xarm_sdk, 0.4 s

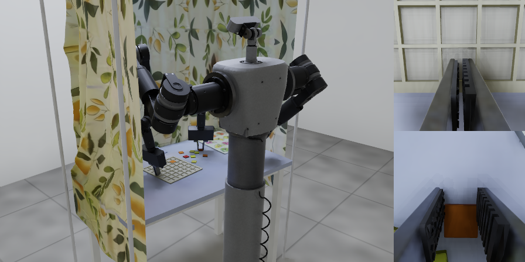R 544 -208 15, 22 -18 -96, -63 -78 0, 24. L 424 181 21, 3 -24 -97, -99 -10 0, 3. Camera -1028 1153 875, 72 -61 -34, -65 -76 0
right.set_servo_cartesian([544.4, -208.2, 15.3, -179.8, -16.5, -39.2])
right.set_gripper_position(257)
left.set_servo_cartesian([423.5, 180.8, 20.5, -179.9, -14.1, -84.1])
left.set_gripper_position(34)

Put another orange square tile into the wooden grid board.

right.set_servo_cartesian([544.4, -206.0, 29.5, -180.0, -16.4, -37.7])
right.set_gripper_position(204)
left.set_servo_cartesian([423.5, 180.9, 20.5, -179.9, -14.0, -84.2])
left.set_gripper_position(14)
